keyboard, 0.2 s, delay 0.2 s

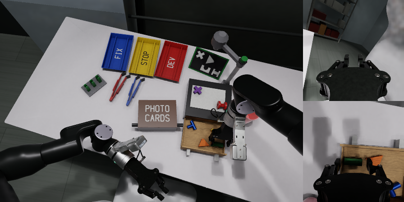R 262 784 143, -3 94 -34, -99 1 10, 53. L 32 687 -29, 76 1 -65, -57 -46 -68, 20. Camera 855, 0 93 37, 100 0 0

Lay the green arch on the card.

R> f15 w2
